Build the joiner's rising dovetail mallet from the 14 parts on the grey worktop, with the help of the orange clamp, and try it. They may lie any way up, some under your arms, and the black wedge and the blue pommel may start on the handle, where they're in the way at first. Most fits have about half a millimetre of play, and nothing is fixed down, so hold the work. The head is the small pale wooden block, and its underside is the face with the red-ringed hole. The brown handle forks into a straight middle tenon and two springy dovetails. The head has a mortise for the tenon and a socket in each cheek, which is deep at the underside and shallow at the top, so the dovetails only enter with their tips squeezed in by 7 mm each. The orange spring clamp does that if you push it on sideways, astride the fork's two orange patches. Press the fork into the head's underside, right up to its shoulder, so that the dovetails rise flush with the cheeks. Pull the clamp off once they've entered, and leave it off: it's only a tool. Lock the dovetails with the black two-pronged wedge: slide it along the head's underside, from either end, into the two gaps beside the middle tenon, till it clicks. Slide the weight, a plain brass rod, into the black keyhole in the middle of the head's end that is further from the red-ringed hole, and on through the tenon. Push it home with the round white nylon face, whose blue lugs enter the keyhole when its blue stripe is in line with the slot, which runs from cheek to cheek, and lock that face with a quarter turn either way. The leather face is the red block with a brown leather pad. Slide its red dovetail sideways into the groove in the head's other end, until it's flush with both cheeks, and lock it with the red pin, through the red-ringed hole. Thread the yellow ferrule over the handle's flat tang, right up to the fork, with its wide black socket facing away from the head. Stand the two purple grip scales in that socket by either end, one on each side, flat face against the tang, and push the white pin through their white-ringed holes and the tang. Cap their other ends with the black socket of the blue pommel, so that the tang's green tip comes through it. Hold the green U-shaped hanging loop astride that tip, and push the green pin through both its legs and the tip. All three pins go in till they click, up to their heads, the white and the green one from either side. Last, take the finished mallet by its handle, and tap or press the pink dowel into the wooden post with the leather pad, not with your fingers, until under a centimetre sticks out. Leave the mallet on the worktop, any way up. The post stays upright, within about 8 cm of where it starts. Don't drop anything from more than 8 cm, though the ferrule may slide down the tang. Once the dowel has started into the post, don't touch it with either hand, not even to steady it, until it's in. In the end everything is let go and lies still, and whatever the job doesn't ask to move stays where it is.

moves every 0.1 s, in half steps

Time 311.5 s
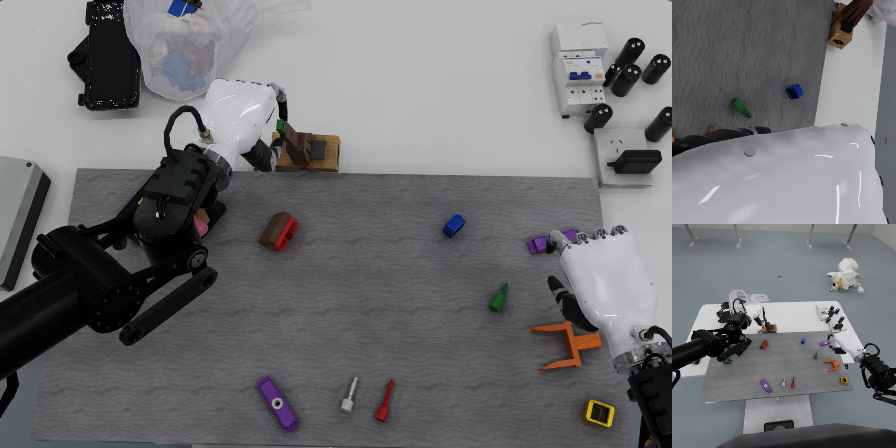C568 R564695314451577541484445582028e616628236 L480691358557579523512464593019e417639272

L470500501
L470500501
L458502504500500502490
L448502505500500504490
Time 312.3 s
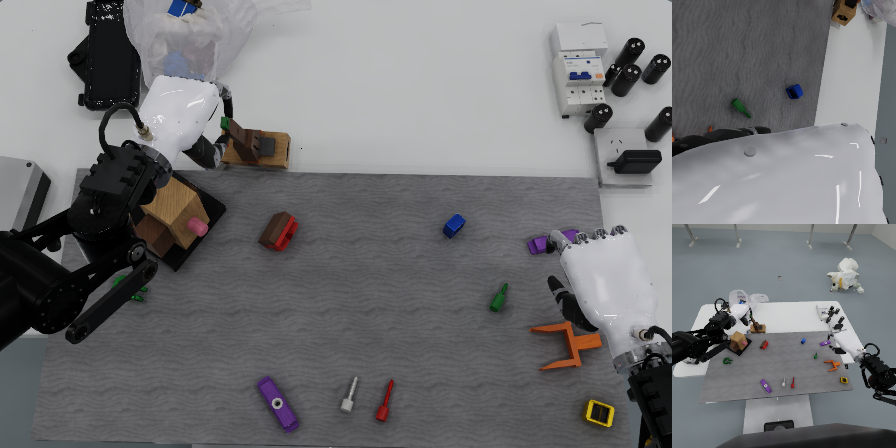C568 R564695314451577541484445582029e616628236 L462691360554581524514464592019e408637268

L436502508498498504490
L436502508498496504490
L439502510500490504490
L441504512500484504490
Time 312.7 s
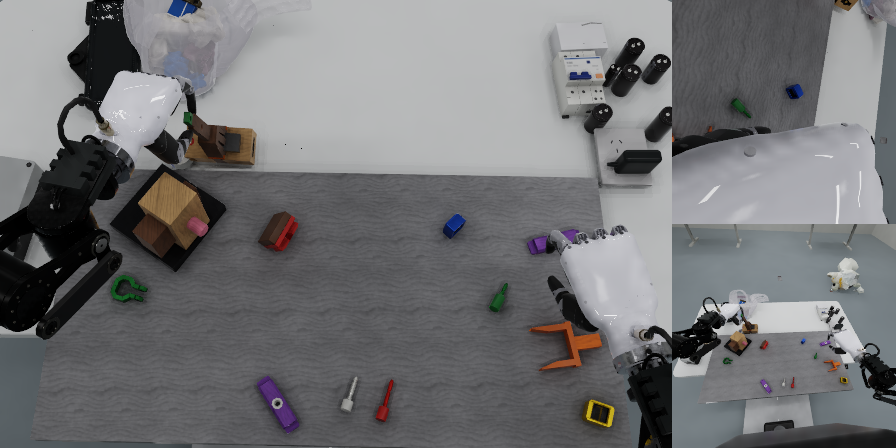C568 R564695314451577541484445582029e616628236 L450691362551582526511464593019e404636266

L442502507500488504490
L444500503
L442502499
L442502499
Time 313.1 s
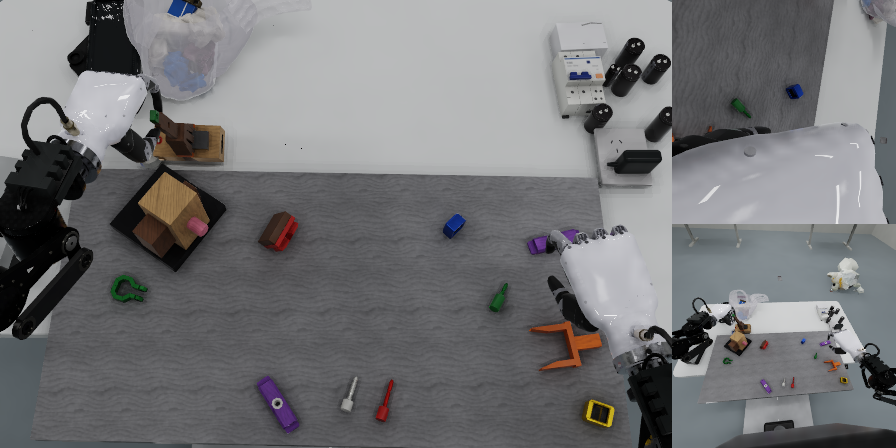C568 R564695314451577541484445582029e616628236 L441691362549583528508464593019e401635264

L442502499
L442500501502496500490
L446500501
L456500500
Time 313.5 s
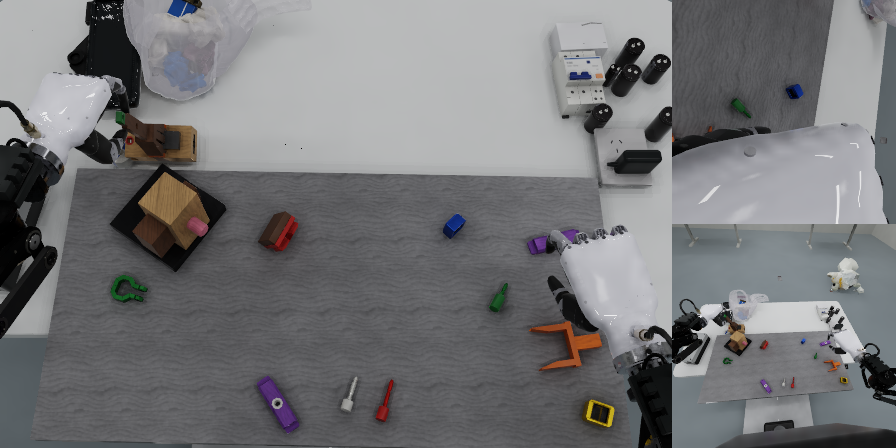C568 R564695314451577541484445582029e616628236 L429692362548583529507463593019e398634261

L464500499
L480498500
L484500501
L484500501e495510492
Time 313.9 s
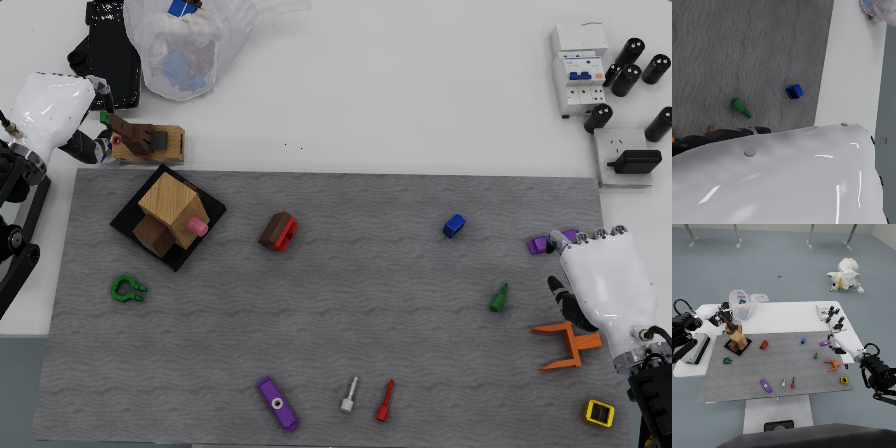C568 R564695314451577541484445582029e616628236 L425692362548583529507463593019e397634260

L482500500
L484506496
L486504497
L488500501
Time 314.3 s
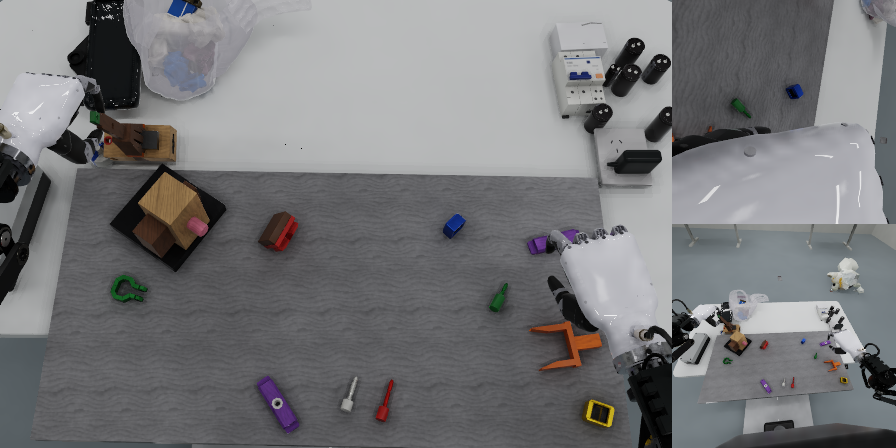C568 R564695314451577541484445582029e616628236 L422692362548583529507463593019e396636259

L488500501
L488500499
L492500499
hold
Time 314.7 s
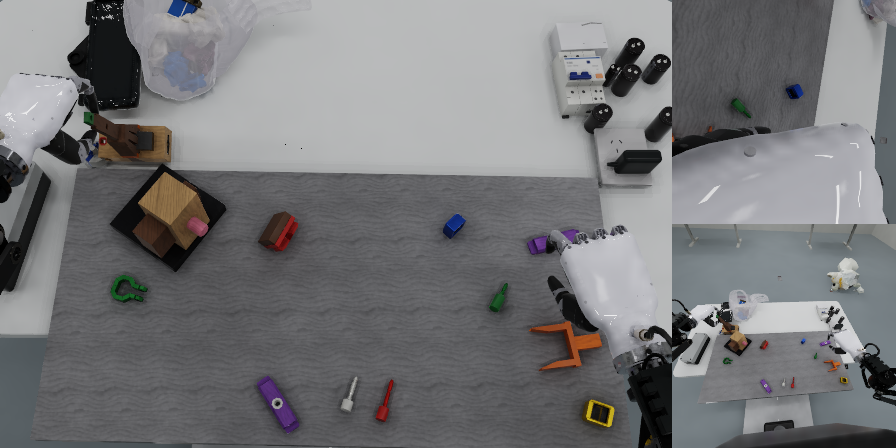C568 R564695314451577541484445582029e616628236 L420692362548583529507463593019e396636259

hold
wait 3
L505500510500492498490
L510498517498484498490
L520498520496482498490
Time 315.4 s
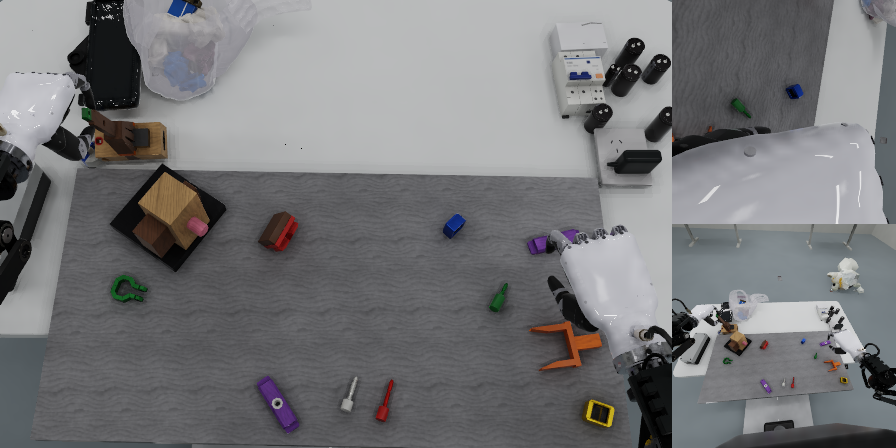C568 R564695314451577541484445582029e616628236 L420692364546583532499465594019e397636260

L524494520498482498490
L520494520498482500490
L518496520498482500490
L512496517500486498490
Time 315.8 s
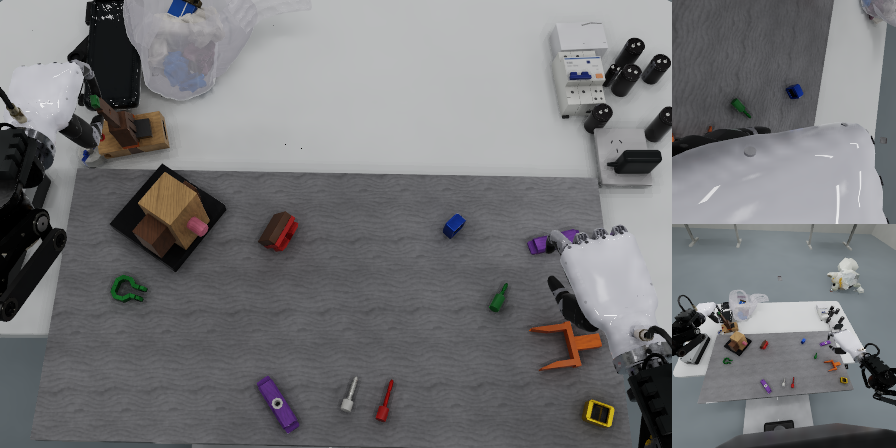C568 R564695314451577541484445582029e616628236 L422692367541583537485466593019e401636263

L505498512500488498490
L488498503498494500490
L480498498
L469496495
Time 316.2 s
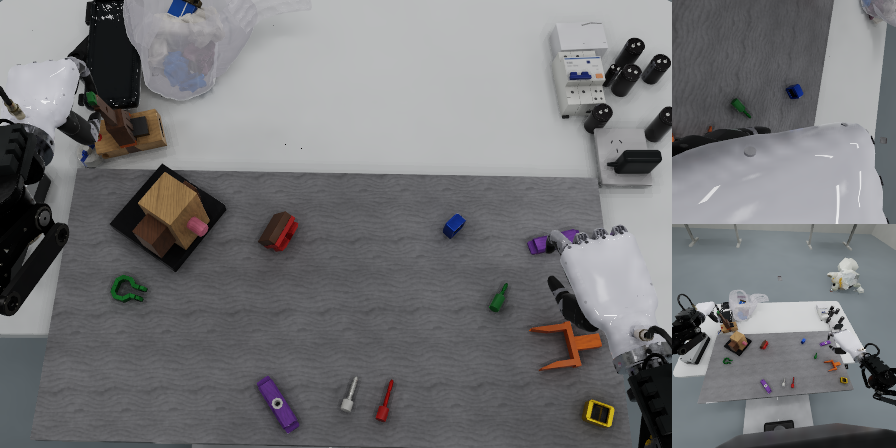C568 R564695314451577541484445582029e616628236 L419691368541583537482467593019e401636263

L465498493
L479500494
L482500496
L482500496
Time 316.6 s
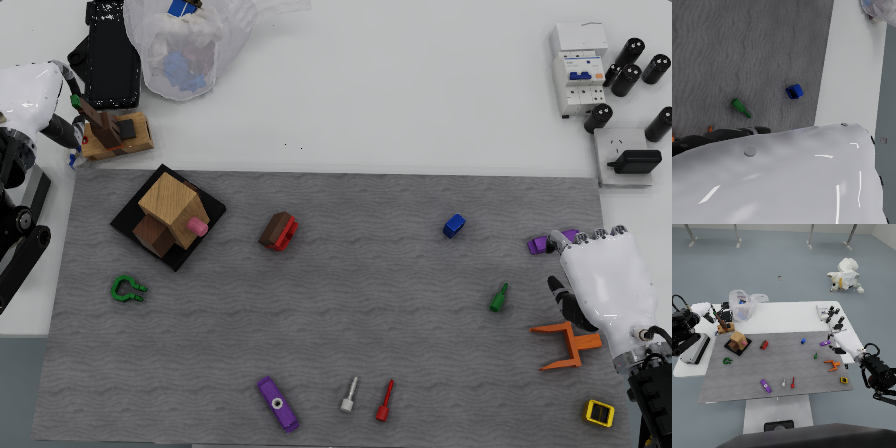C568 R564695314451577541484445582029e616628236 L415691367540584537482467593019e399636262

L480500496
L486500497
L490500497
L490500497
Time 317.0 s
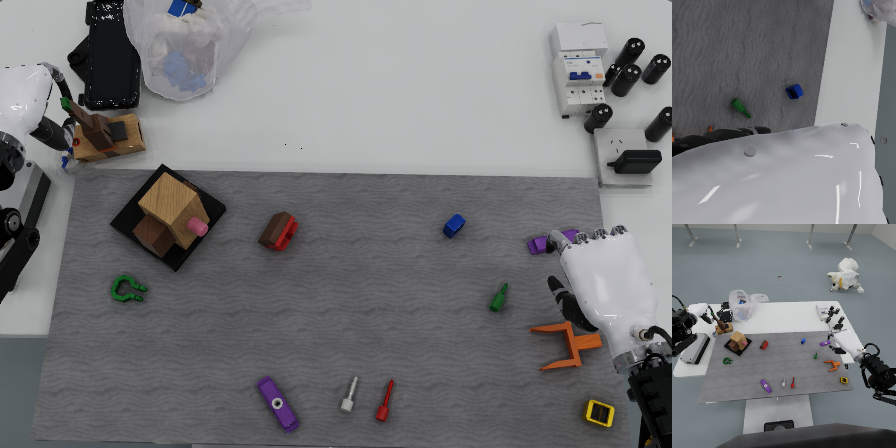C568 R564695314451577541484445582029e616628236 L412691366540584537482467593019e398636261

L488498497
L490498499
L490500499
L490500497
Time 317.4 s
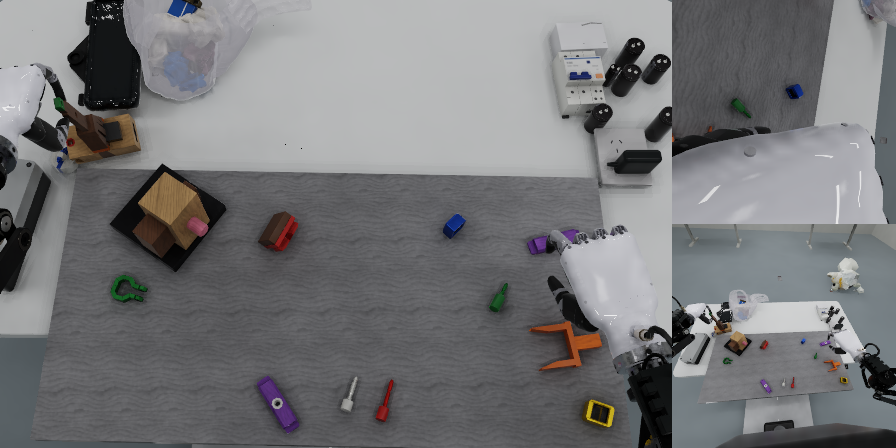C568 R564695314451577541484445582029e616628236 L410691365540584537482467593019e398635260

L494500499
hold
hold
hold
L502488502504504498490
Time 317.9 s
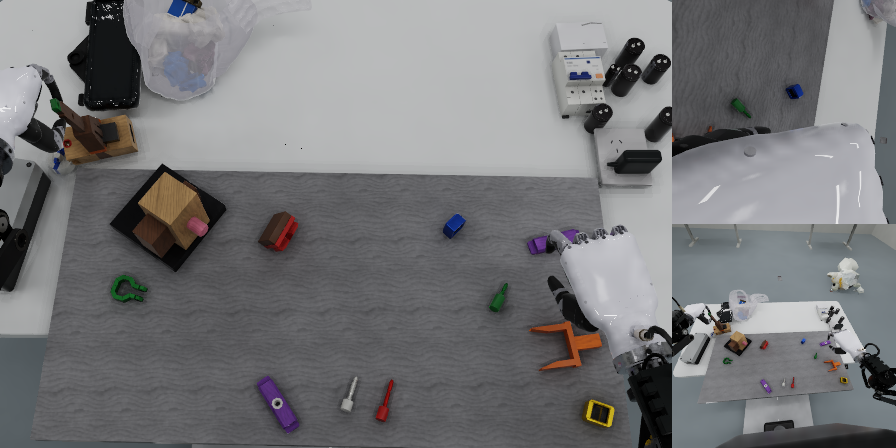C568 R564695314451577541484445582029e616628236 L410691365541583538482467593019e397635260

L504474504508508497490
L484474498514510497490
L469482491516512497490
L455492486514510497490
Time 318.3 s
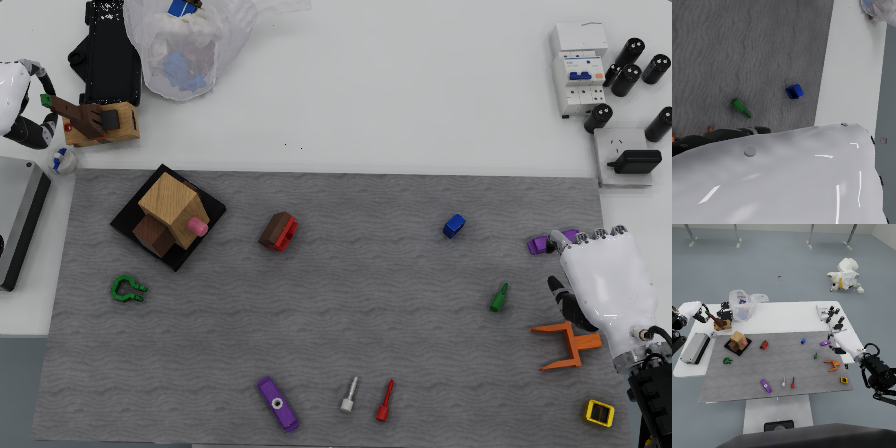C568 R564695314451577541484445582029e616628236 L408687365547578541489459590019e394635257

L453490486514510495490
L452502484514510495490
L452518480512510497490
L460530480508506497490
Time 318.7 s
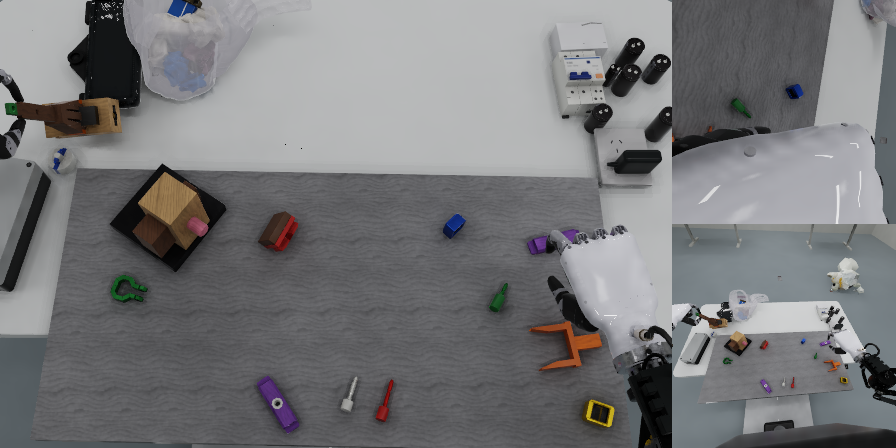C568 R564695314451577541484445582029e616628236 L399686362552573545495450587019e393638254

L472530484508506497490
L487528487504504498490
L497528490
L502516484494502499490
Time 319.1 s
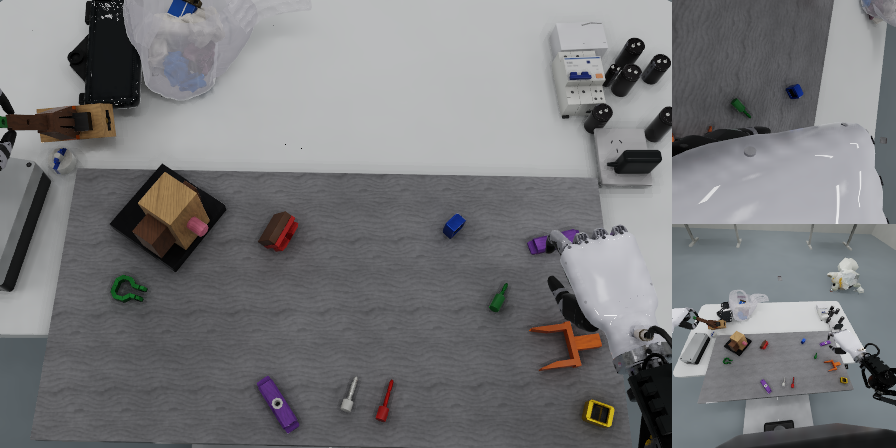C568 R564695314451577541484445582029e616628236 L395690360554570547496447584019e395642254

L502510478492504497490
L497502486
L493498489498500498490
L497498486496500498490
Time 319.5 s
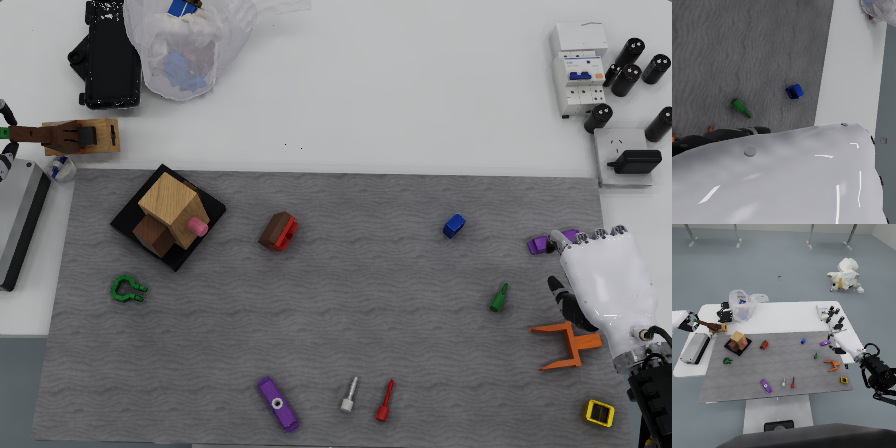C568 R564695314451577541484445582029e616628236 L396691356557571542497451587019e392641252

L495498486
L493498493
L495498492498500498490
L497500490496502498490
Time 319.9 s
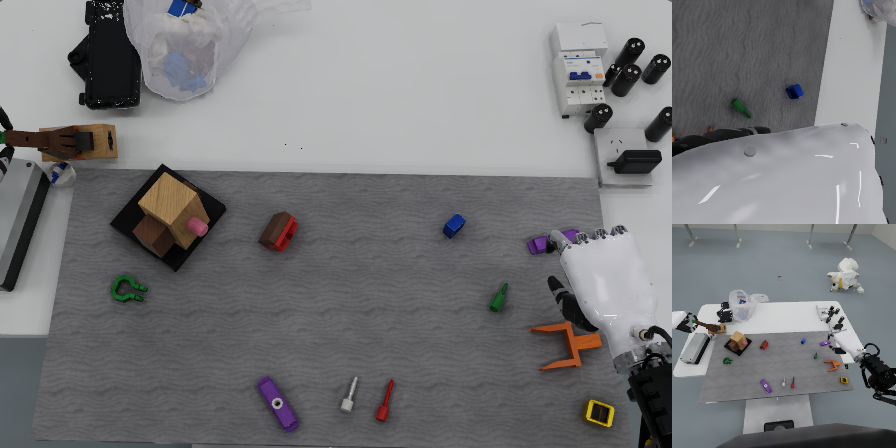C568 R564695314451577541484445582029e616628236 L395691355557571541496452588019e391640250

L497498488
L497498488498500498490
L497500492
hold
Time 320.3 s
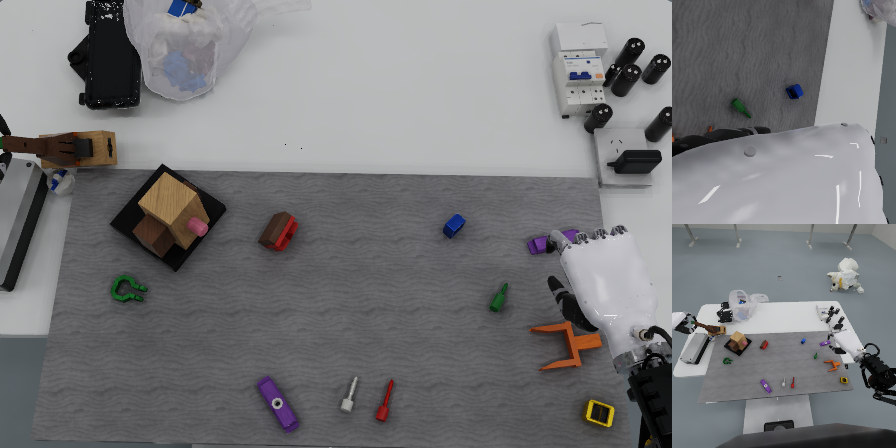C568 R564695314451577541484445582029e616628236 L395690353558571540497453588019e389639249

hold
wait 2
L492496503498502496490
L486492503495502492490
L484492505495502492490
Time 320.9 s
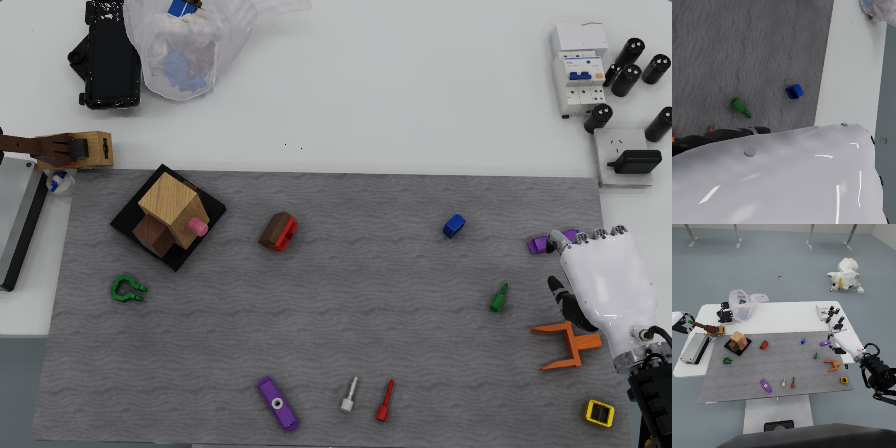C568 R564695314451577541484445582029e616628236 L392689353561570538496456589019e390639250

L488492505497504492490
L488492505497504492490
L490492505495502490490
L496494496497502494490
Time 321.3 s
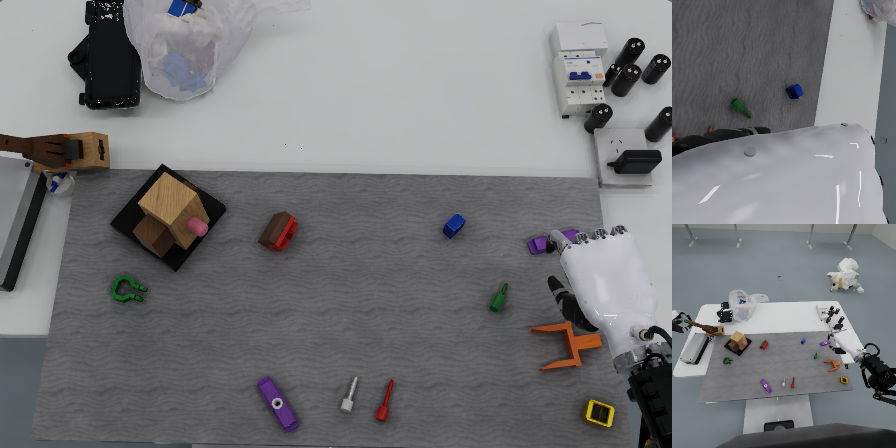C568 R564695314451577541484445582029e616628236 L389688353565568534495459591019e393640253

L503496486
L500498476
L491500473498500500490
L492500475496502500490
